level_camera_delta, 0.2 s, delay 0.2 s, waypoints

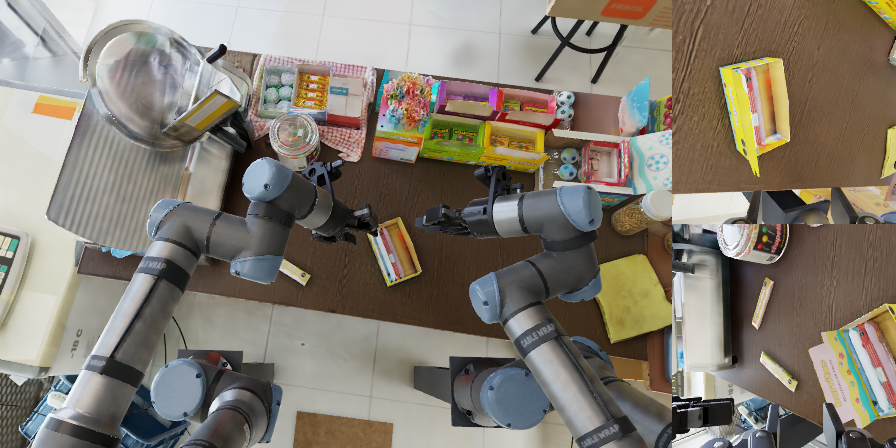R 172 933 269, -70 70 11, 70 71 -10, 33. L 43 945 250, 54 84 -8, 83 -52 18, 50. Camera 1203, -1 96 28, 100 1 0

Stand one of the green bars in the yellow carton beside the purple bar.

R500499500500501500499 L420640490483451539501
